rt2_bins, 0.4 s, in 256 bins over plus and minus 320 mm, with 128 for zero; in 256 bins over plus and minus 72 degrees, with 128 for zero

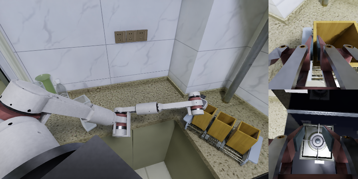R 656 -506 237, 48 -28 -83, -50 -86 0, 40. L 800 98 160, 71 -6 -71, -8 -100 1, 6. Base. Head 41 37. Camera 94 36 728, 60 52 -60, 65 -76 0

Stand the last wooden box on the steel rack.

0 128 128 128 128 128 128 121 129 129 123 128 128 128 255 128 128 128 128 128
